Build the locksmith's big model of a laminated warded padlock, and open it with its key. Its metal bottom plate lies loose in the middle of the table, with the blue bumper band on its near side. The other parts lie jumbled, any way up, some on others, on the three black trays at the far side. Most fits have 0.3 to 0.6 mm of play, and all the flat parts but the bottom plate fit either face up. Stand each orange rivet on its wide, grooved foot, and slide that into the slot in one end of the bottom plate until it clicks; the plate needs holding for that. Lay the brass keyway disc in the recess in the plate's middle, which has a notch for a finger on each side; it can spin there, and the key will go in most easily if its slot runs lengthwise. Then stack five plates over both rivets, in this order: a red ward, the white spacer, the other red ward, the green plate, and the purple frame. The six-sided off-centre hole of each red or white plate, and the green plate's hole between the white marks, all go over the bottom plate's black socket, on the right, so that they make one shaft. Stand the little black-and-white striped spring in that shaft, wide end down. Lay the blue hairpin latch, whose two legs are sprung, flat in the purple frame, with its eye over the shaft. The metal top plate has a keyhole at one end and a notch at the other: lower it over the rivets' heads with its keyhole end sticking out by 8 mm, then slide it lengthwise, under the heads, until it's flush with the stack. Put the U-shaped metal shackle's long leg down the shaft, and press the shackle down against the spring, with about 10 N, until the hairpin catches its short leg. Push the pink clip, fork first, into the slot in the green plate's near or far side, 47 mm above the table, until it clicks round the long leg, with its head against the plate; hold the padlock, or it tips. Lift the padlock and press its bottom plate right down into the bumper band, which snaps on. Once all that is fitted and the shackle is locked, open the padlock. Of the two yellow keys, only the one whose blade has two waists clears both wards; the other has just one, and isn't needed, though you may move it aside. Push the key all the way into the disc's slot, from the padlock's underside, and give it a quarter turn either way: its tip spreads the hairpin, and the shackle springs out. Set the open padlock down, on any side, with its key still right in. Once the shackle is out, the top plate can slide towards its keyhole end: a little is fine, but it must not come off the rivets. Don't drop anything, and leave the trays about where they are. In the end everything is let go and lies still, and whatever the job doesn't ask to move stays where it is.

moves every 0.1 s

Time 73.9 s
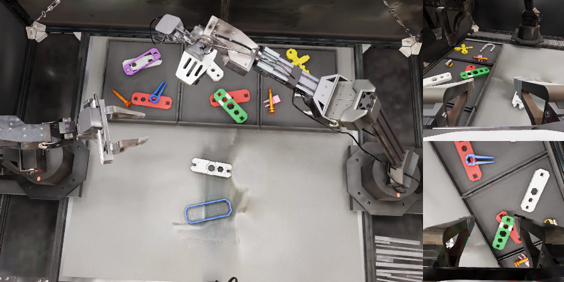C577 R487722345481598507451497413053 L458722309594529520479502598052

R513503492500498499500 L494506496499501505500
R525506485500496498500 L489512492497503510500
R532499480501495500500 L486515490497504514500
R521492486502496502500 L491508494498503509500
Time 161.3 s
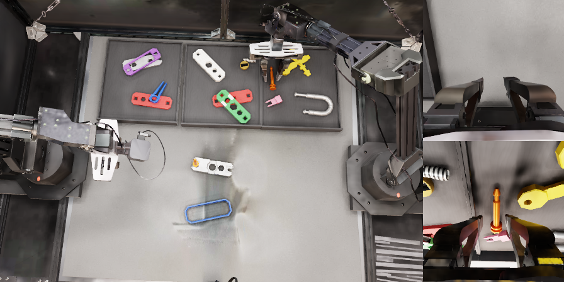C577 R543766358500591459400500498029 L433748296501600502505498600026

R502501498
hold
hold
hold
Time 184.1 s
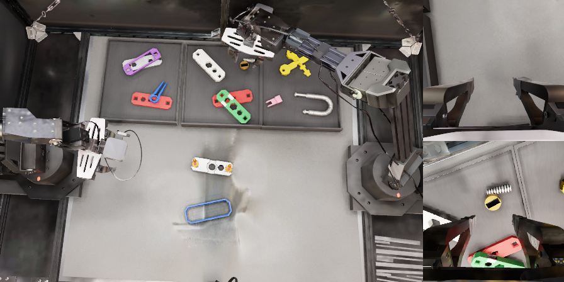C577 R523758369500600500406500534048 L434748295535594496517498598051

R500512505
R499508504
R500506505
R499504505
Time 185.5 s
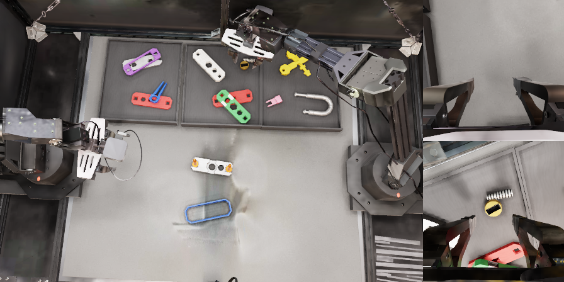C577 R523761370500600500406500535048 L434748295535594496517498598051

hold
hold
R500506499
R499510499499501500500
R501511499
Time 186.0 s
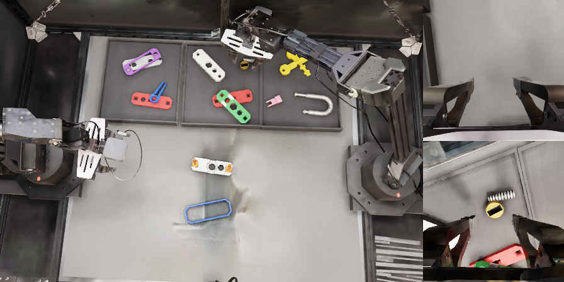C577 R523763370500600500406500535048 L434748295535594496517498598051

R501511498
R502510499
R503511499
R504509499
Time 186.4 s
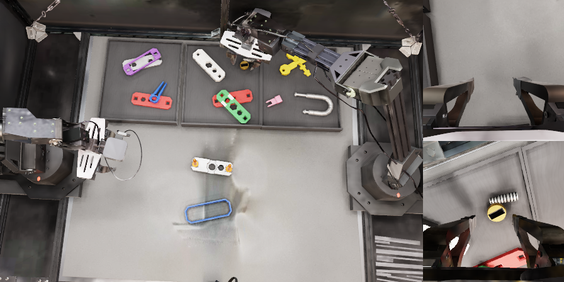C577 R522765371500600500407500536048 L434748295535594496517498598051

R504508499
R504509498
R503508497
R503507497
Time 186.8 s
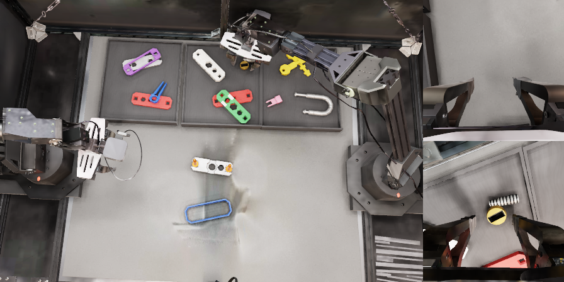C577 R522767371499600500407500536048 L434748295535594496517498598051

R504505498
R503504498
R504503498
R503503497
R503502498
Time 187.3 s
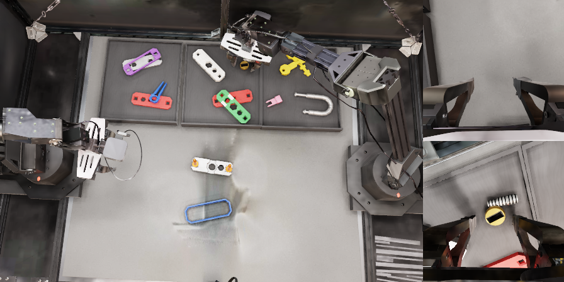C577 R522768370500600499407500536048 L434748295535594496517498598051

R502501500
hold
hold
R501500500500500499460
R501500500500500500460
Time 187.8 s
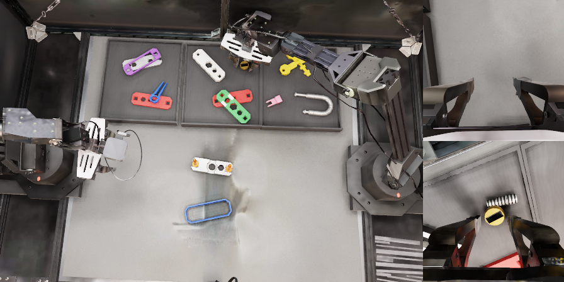C577 R523768370500600499407500536031 L434748295535594496517498598051

R501500500500500500465
R501501500500500500475
R500500500500500500475
R500499500501500500475
hold
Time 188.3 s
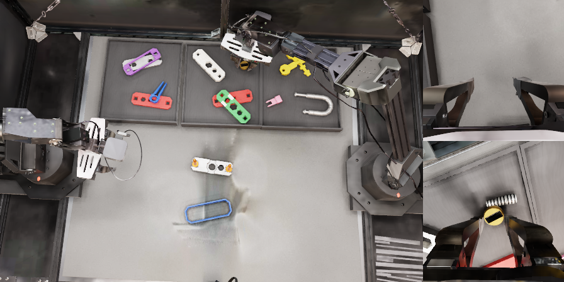C577 R523768370500600499407500536026 L434748295535594496517498598051

hold
hold
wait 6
R498478499
R495458497
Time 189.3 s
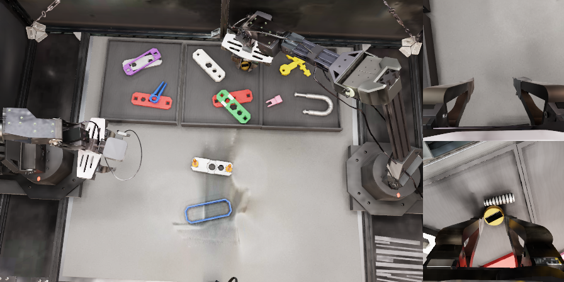C577 R524767369502600498407503537026 L434748295535594496517498598051

R482455491
R467458486502499503490
R461469480502497503490
R459480477502497502490
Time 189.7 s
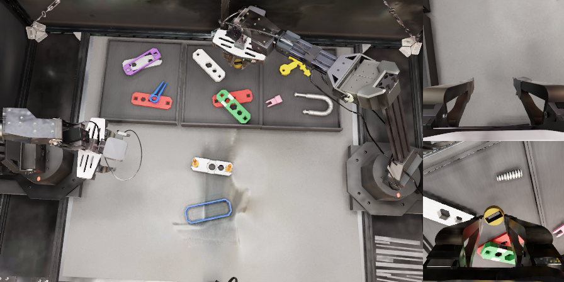C577 R516756365501600498407502537026 L434748295535594496517498598051

R460490476
R461494477
R461497476
R461498476
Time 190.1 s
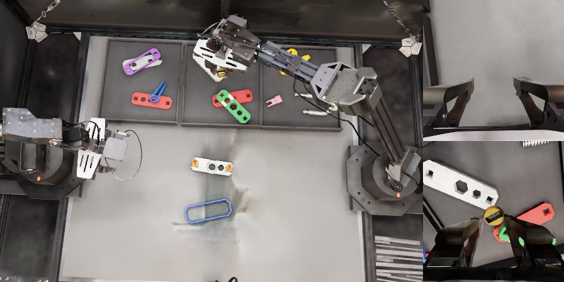C577 R503756358502600498407502537026 L434748295535594496517498598051

R462500477
R474497485
R483505490
R488510496
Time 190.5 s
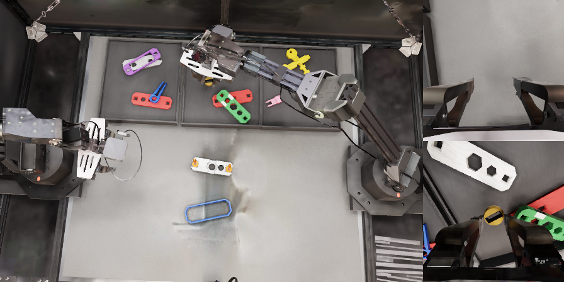C577 R495759353502600498407503536026 L434748295535594496517498598051

R490514497
R490510497
R491508496
R491505496
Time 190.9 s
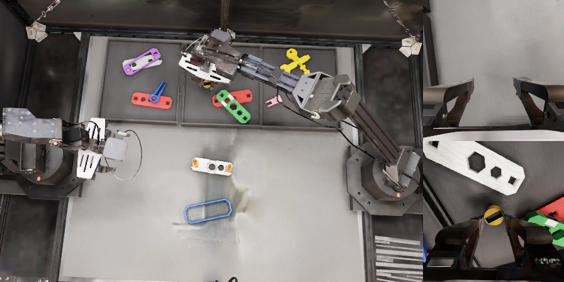C577 R494764353502600498407502537026 L434748295535594496517498598051

R492504496
R493502495
R493500497
R494502497
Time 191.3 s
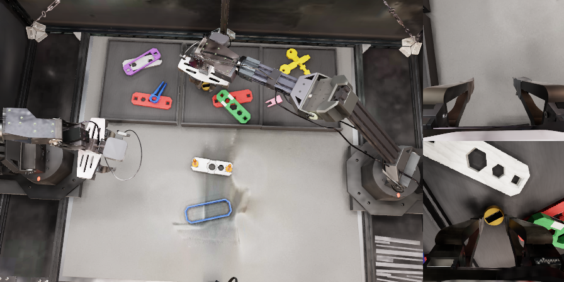C577 R493767353502600498407502537026 L434748295535594496517498598051

R495502497
R495501496
R496499496
R496498496
R497498497
R497499496
R497498496
R497498496
R497499497
R497498497
R497499496500499501524
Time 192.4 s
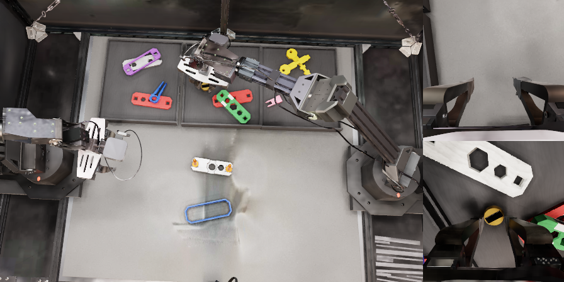C577 R493768353501600499407501537028 L434748295535594496517498598051

R496498496500498501524
R497498496500499501520
R498498497
R499499499
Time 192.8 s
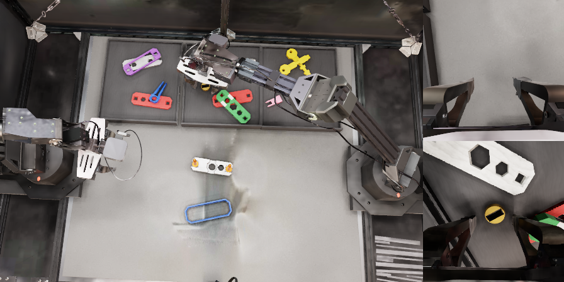C577 R492768352501600499407501536048 L434748295535594496517498598051

R499499498
R499498499
R499498498
R499498498
R499498498
R499498498
hold
R499498498
hold
R499499499
R499498498
R499485498 L510503511499498502500
R499472498 L520505522499497504500
R499457498 L527506531499494505500
